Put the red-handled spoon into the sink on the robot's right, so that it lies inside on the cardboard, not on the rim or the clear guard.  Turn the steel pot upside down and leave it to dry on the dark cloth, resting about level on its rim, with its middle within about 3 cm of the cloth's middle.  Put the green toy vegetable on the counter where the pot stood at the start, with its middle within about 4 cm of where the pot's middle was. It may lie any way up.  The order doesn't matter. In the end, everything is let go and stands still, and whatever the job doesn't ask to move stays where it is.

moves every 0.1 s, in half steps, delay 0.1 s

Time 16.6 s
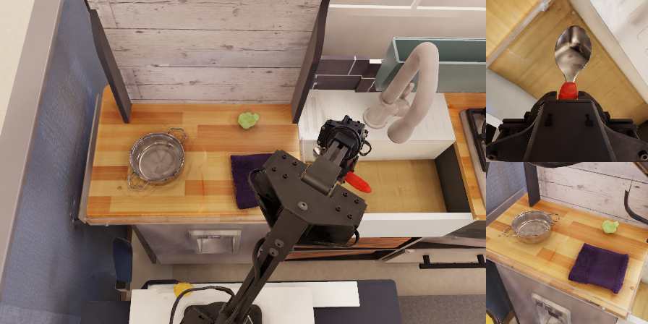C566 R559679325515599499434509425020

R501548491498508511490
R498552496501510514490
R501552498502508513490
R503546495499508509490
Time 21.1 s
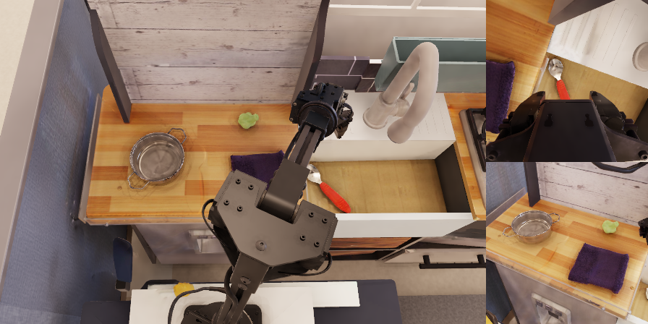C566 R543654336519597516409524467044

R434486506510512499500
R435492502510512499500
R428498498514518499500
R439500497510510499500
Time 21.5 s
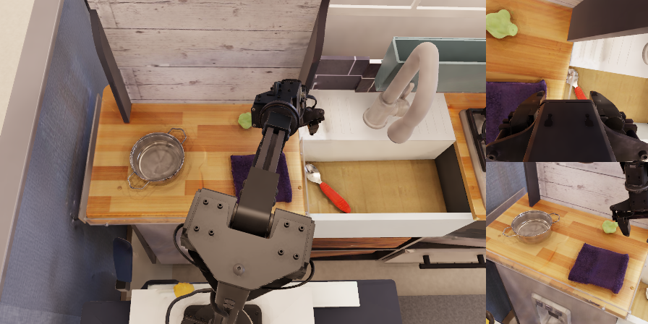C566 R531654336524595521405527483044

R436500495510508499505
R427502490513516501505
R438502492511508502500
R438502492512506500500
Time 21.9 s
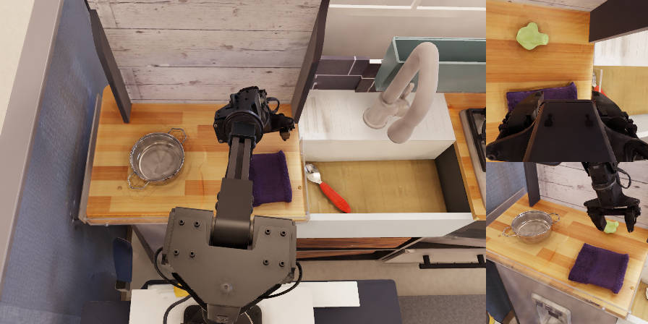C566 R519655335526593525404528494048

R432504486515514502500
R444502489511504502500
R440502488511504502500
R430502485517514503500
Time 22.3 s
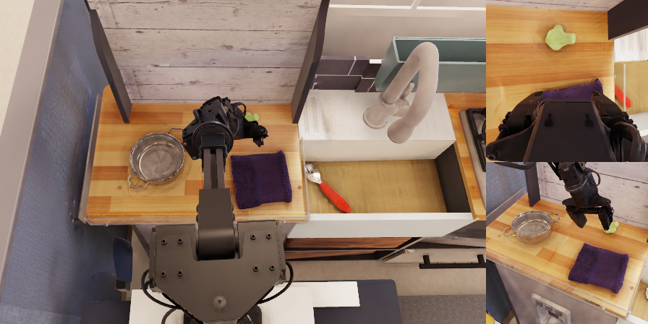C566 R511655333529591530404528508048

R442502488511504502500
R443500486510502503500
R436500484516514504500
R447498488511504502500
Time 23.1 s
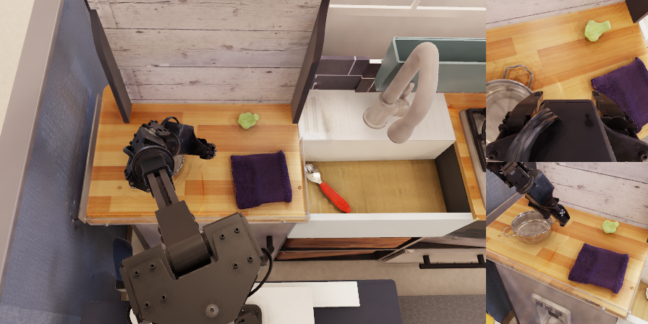C566 R488655329531583546407517533048

R423508470520512502500
R424512468522514501500
R449506480514506499500
R456510480513502498500
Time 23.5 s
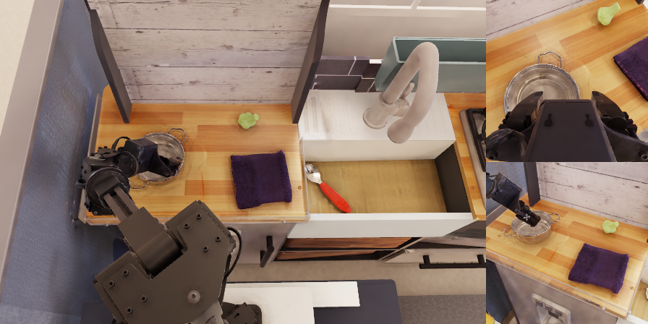C566 R475657323535578552411511543048

R458508481518510501500
R454510476516506500500
R466508483510504499500
R475510488507502500500
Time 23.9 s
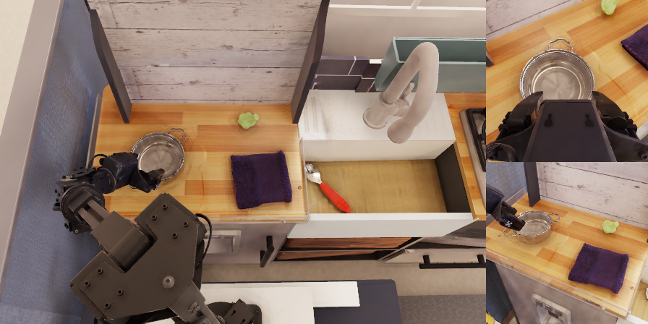C566 R469659320538572557414505551048

R479510488509504501500
R481510489510502499500
R483510490507502500500
R484508491507502500500
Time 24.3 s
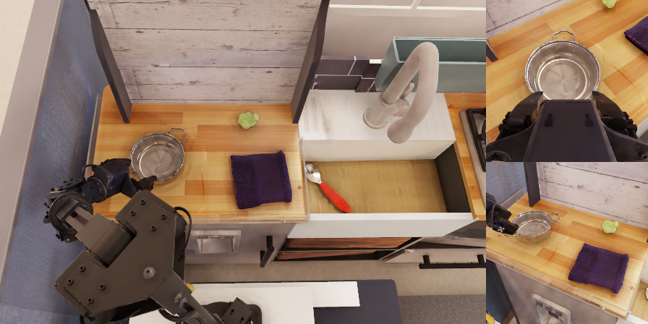C566 R467662319540570559416502554048

R484506491507502500500
R484506491507500500500
R484506491507500500500
R490502494
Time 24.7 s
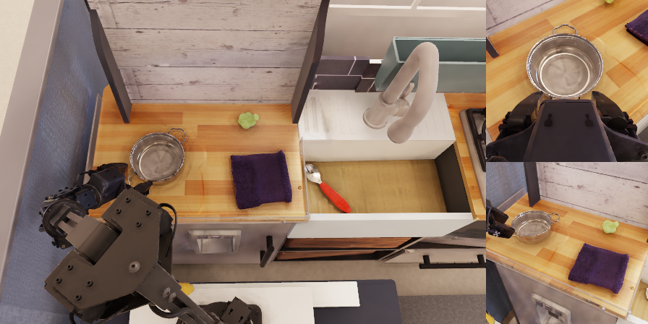C566 R465663317541567561417500556048

R490500497
R494496499
R494496499
R494496499
R494496499
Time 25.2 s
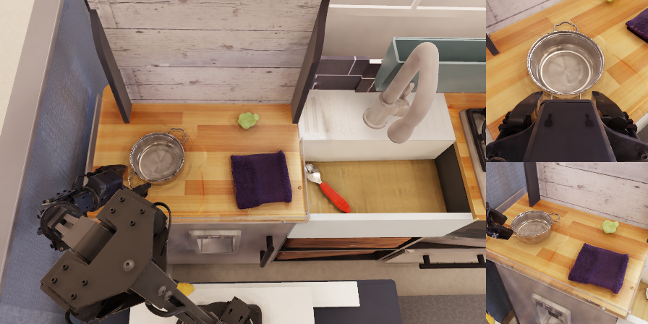C566 R465663317542567562417500556048

R496498500
hold
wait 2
R501510503
R501518503
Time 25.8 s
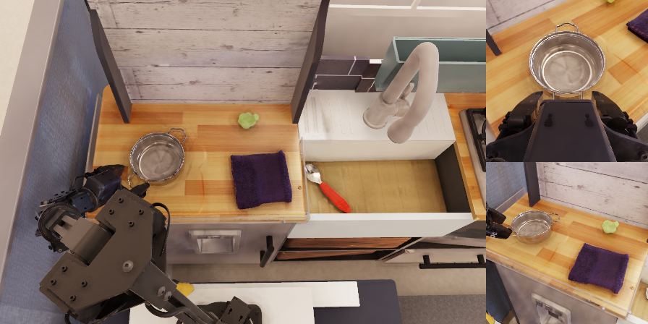C566 R464663317541566562417500556048

R501520503
R502518504
R501516505
R501516505
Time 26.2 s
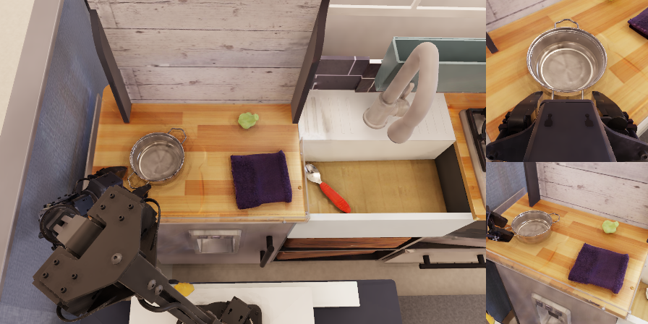C566 R465667317542565563417501555048

R501516505
R502514504
R502508504499502502460
R502504504499502502460
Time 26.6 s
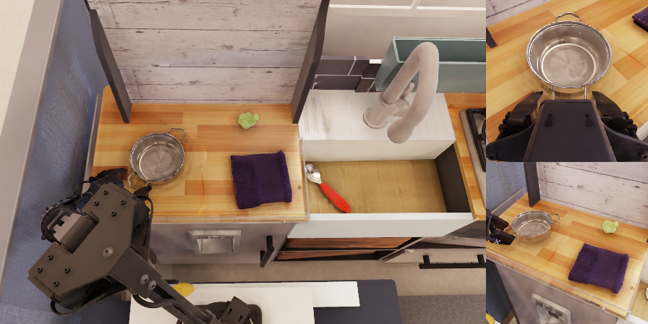C566 R464669318542565563416501555035

R502502504499502502465
R502502504499502502466
R503502502499502502466
R503502502
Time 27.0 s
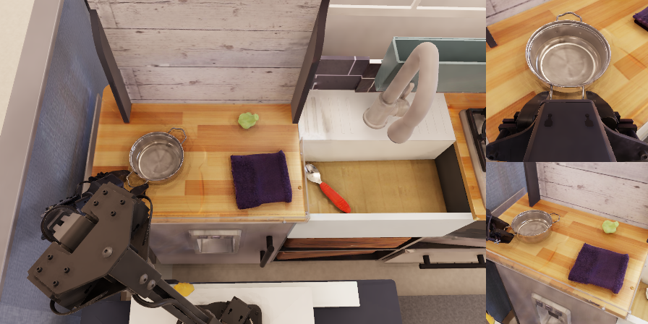C566 R464669318542565563416501555035

R502502504
hold
hold
hold
hold
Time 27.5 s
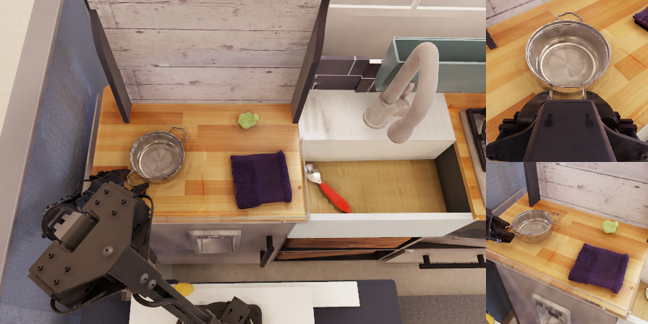C566 R465668318542566563416502555035

R511476502492496493490
R522452501485492487490
R537454503480492482490
R543460506478490478490
R546470504476490473490
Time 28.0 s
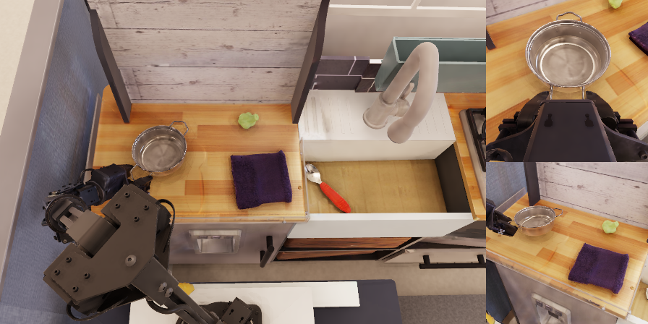C566 R470662319545570556413521545035

R546474504478490474490
R543476502475488474490
R541476501475488474490
R540476502475490474490
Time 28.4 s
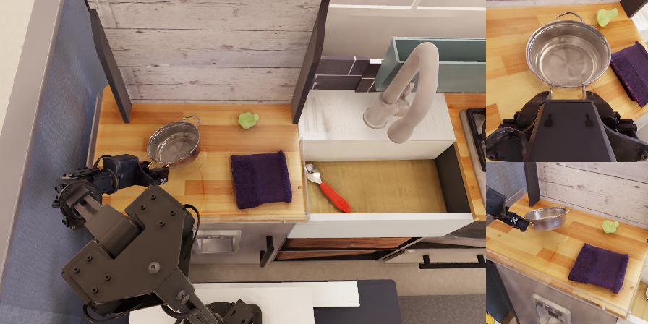C566 R477659320552570549414541532035

R540478502474490473490
R536476502474488476490
R536474502474488476490
R532470505474490476490
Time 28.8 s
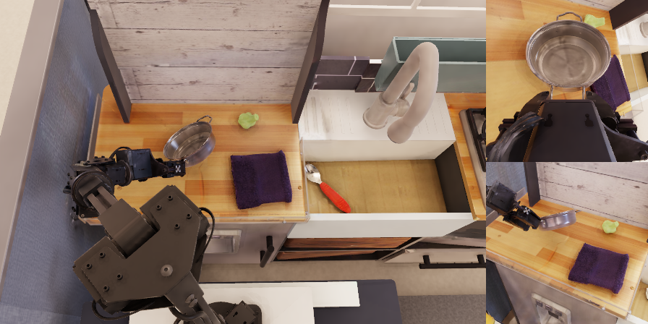C566 R484656320560569540422562512035

R530470504474490476490
R529468505473490478490
R529468505473490478490
R528466504473490478490
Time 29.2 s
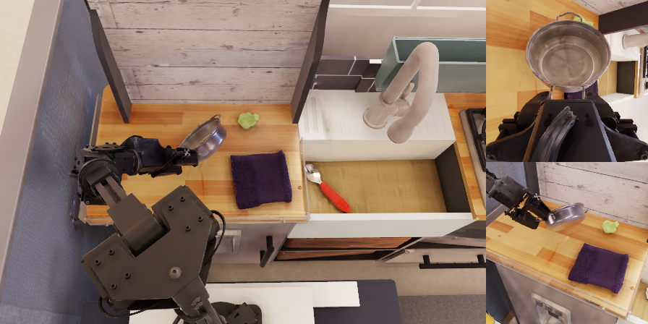C566 R491650321569565531435575488035

R529466503473490478490
R529466503473492478490
R528466504472492477490
R528468504471490479490
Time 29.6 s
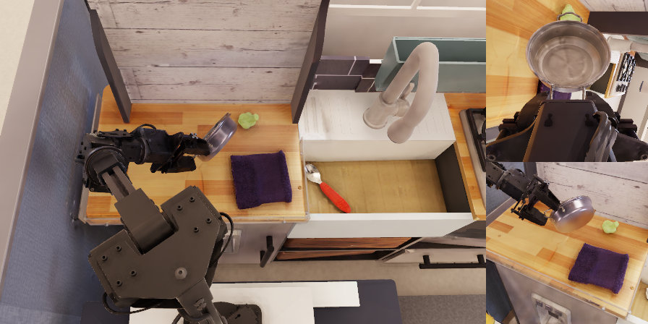C566 R496645322577560523449579465035

R528470504471490479490
R529472503472490477490
R529474503472490477490
R528476500472492477490
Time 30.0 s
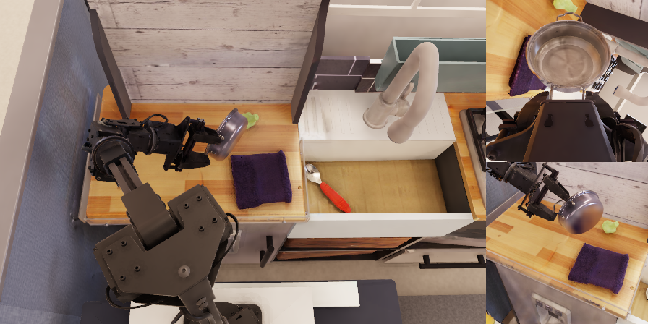C566 R501641323582554519463576447035

R528478500472492477490
R528480500469492478490
R526482499469492478490
R524486498469492478490
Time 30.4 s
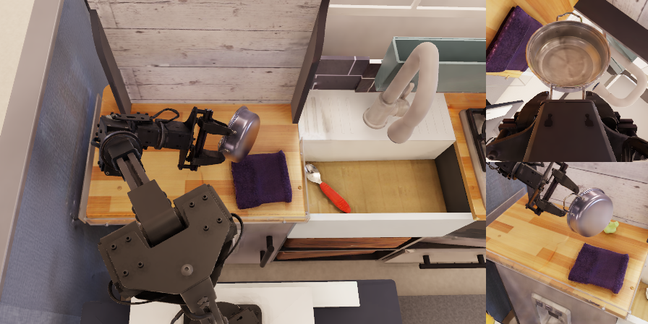C566 R506637323588545515477567430035

R524488498467490477490
R525492496466492478490
R524492495466492478490
R524496491465492477490
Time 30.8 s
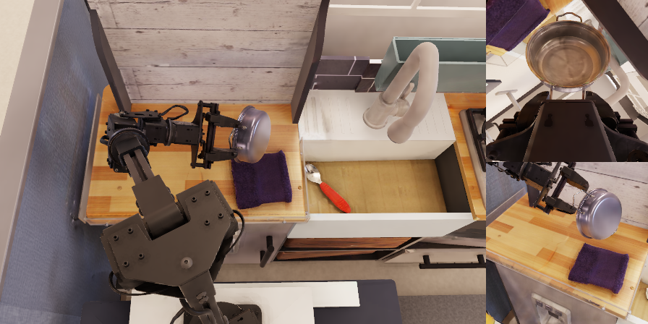C566 R510636324593535513493550413035

R523498492465492477490
R521498491465494477490
R522500490466494478490
R519502490465492477490
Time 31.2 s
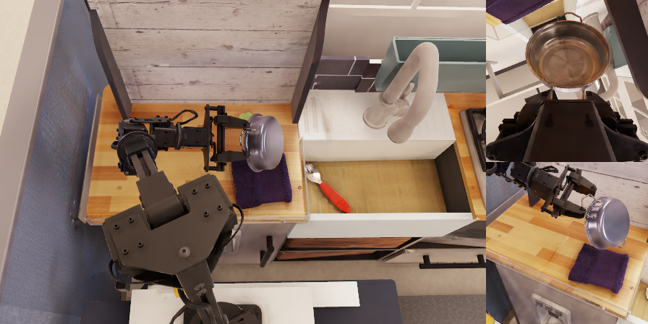C566 R514636324596527512503531405035

R518504489465494480490
R511502493478498485490
R509502492484498488490
R508504493482496487490
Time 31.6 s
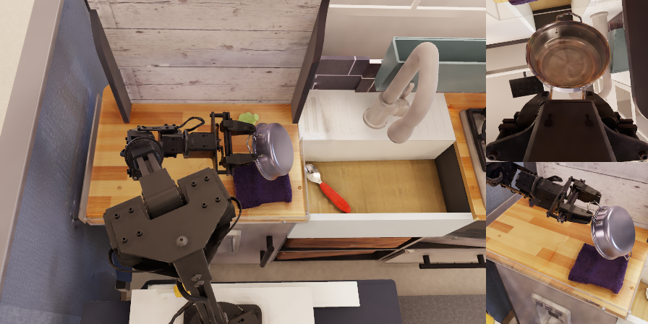C566 R516638323597521512509514401035

R509508492480496486490
R508508493480498486490
R506504494487498490490
R503498495494500494490
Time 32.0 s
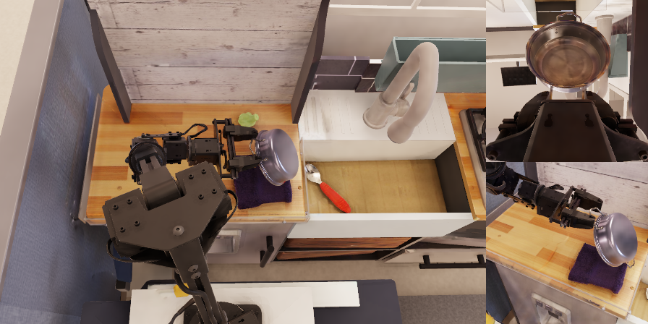C566 R517640322598516512512503401035

R500494496
R500494496
R500494496
R500494496
R502496497
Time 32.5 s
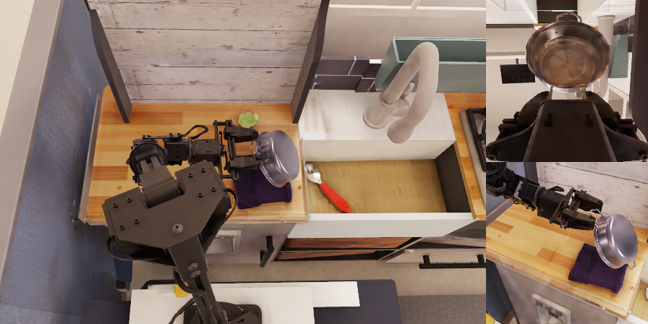C566 R518640322598516512512502401035

hold
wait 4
R500522500
R500542500
R491552499499500502490
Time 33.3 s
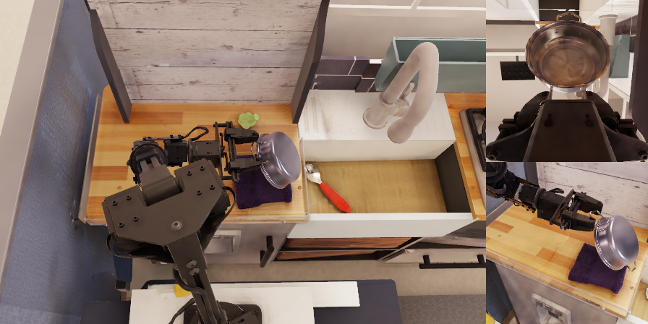C566 R518642321598513511511500401035

R482552499500500504490
R471548502499498509490
R463548500498498511490
R456552500501498514490
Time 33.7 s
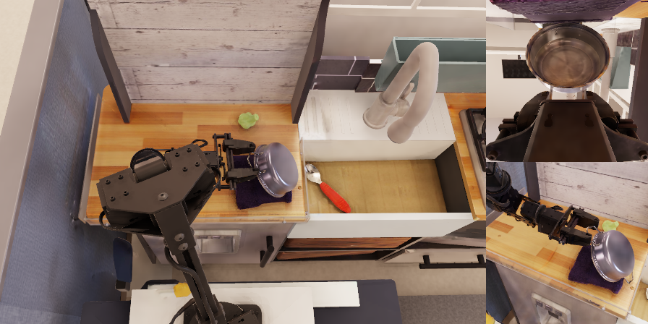C566 R516650321599514510510498401035

R459556499501496514490
R472542500499496513490
R478540501499498513490
R481540501500498512490
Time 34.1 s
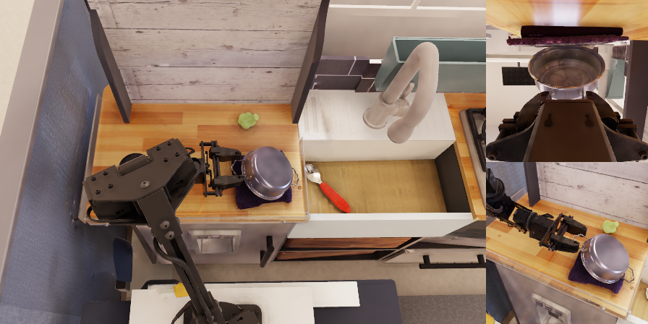C566 R511656320598518510511498401035

R481540501500498512490
R481536501500498512490
R486530501501498510490
R487528502501498510490
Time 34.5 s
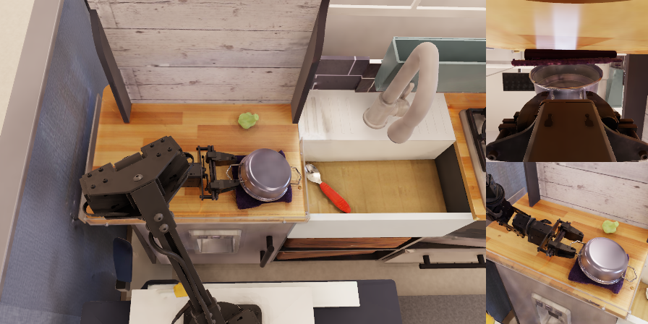C566 R509661320597521511511498401035

R487528502501500510490
R486528501501500510490
R487526502501498510490
R488522500499498509490
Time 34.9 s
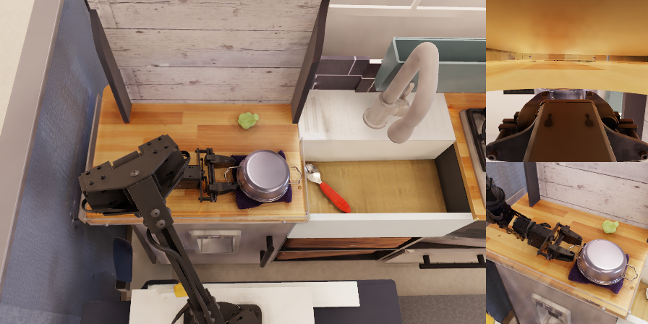C566 R509664320597523510511498401035

R488516500500498507490
R488514500502498508490
R490514501500500507490
R490512501500500507490
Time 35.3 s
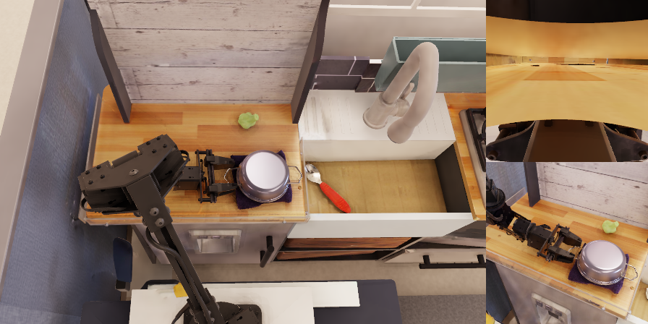C566 R509665320597523511511498401035

R490512501500498507490
R493508500
R493506500
R496504502
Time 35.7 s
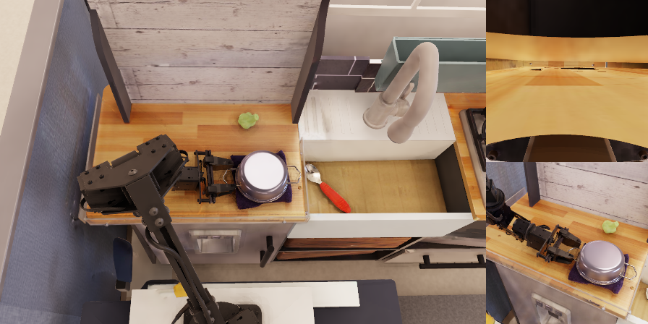C566 R508666320596526511512498401035

R497502501
hold
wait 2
R500500500500500500516
R500500500500500500516
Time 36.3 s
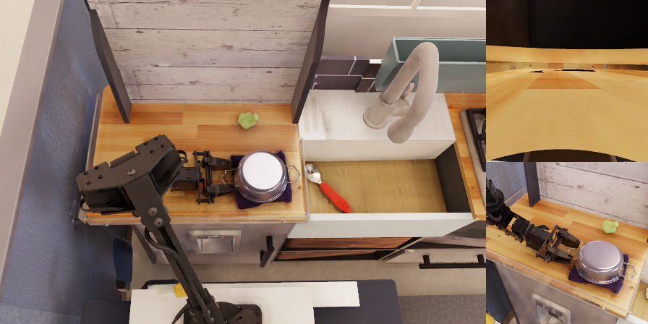C566 R507667320596527511512498401036

R500498500501500498513
R503494499
R503496499
R503498499
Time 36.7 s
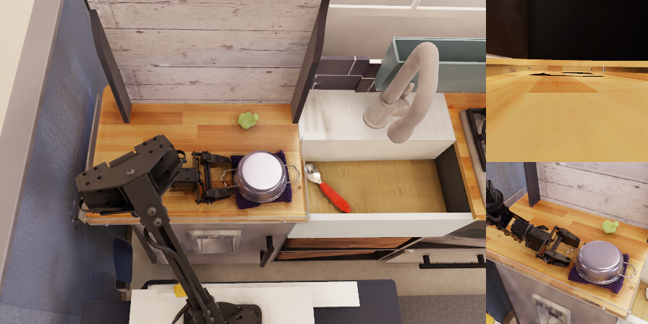C566 R507667320595528512513499401049

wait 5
R494468506497498505500
R488438514496494511500
R482438527492488523500
R480452535488484530500
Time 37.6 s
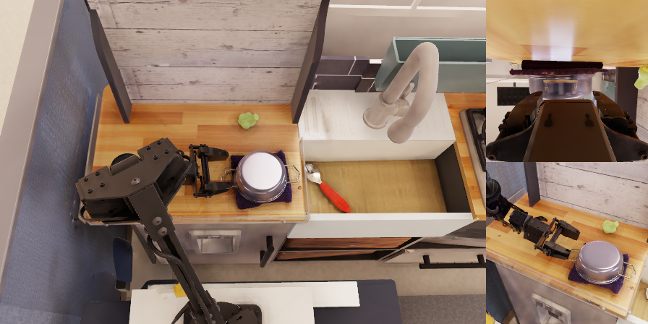C566 R504659324592536515518494402049

R489474540486484533500
R496484546486484533500
R515490550487484531500
R525494553488484532500
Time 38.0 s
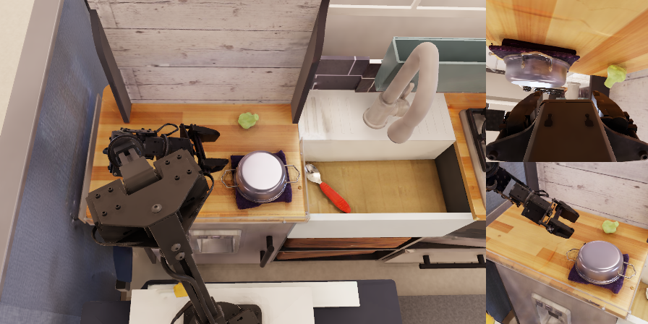C566 R502657332580556521533487406049

R532496553488486532500
R536496553490486533500
R534498549491484532500
R530500547491484532500
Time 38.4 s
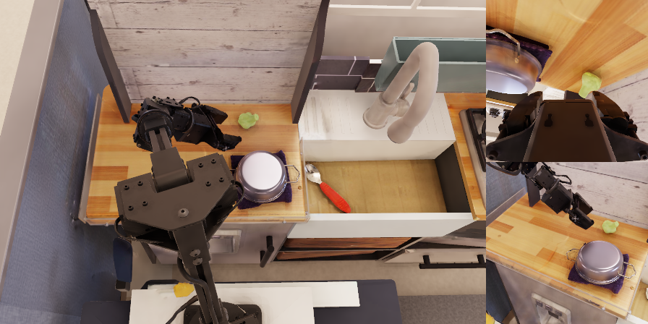C566 R507659342562575522548487413049

R525502540492482530500
R527502534495484525500
R523502525496490519500
R520504518499494513500
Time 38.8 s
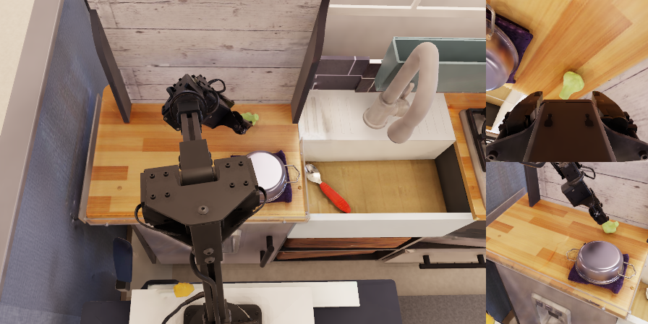C566 R510660348543587524560492420049

R516510512499494509500
R515508511499494509500
R513510510498496508500
R516510509499496506500
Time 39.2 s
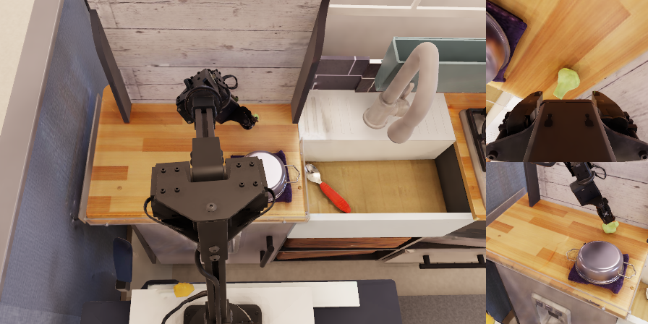C566 R511661350537590525564495423049

R516510509499494506500
R514510508499496506500
R510504506
R508502502
